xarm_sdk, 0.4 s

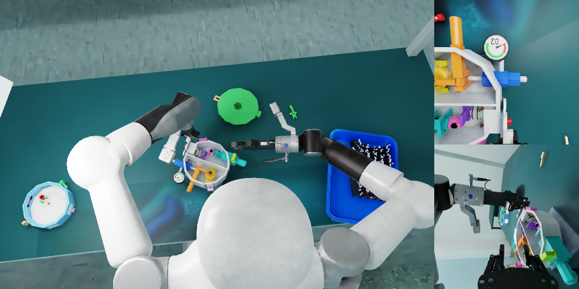R 410 -41 188, 15 96 -23, 13 -25 -96, 34. L 489 129 106, 1 -2 -100, 45 89 -1, 16. Camera 8 51 1260, 36 -2 -93, -9 -100 -1
right.set_servo_cartesian([409.8, -40.6, 188.1, -103.7, -9.3, -6.5])
right.set_gripper_position(411)
left.set_servo_cartesian([489.0, 129.5, 106.0, -179.3, 0.7, 153.4])
left.set_gripper_position(197)

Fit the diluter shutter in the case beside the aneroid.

right.set_gripper_position(416)
left.set_servo_cartesian([488.3, 129.2, 110.9, -178.7, 8.1, 153.8])
left.set_gripper_position(0)
